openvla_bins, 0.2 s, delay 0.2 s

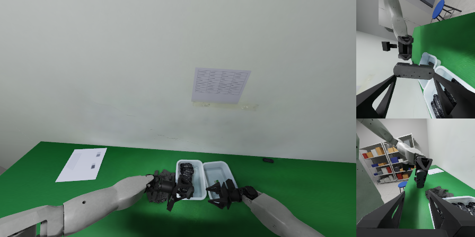R 159 393 616, -100 -3 -4, -2 -48 88, 54. L 50 384 640, 96 25 11, -27 89 37, 84. Base. Camera 985, 2 -76 -65

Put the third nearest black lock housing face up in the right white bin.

120 128 125 128 126 131 156 128 133 121 124 132 120 217 128 128 128
